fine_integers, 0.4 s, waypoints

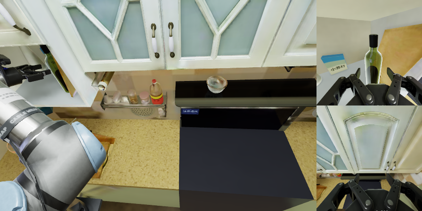R 370 -528 1194, 84 1 -55, 1 -100 0, 87. L 598 653 850, 81 -48 -34, -51 -86 0, 86. Camera -2 -1 1292, 64 14 -76, 9 -99 -11
36970,-52773,119397,-27616,-143,-14895,8745,59799,65322,85008,22681,-6128,15893,8621

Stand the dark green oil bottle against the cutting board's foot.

36970,-52775,119401,-27616,-143,-14896,8755,59270,65606,85327,22715,-6142,15871,8624
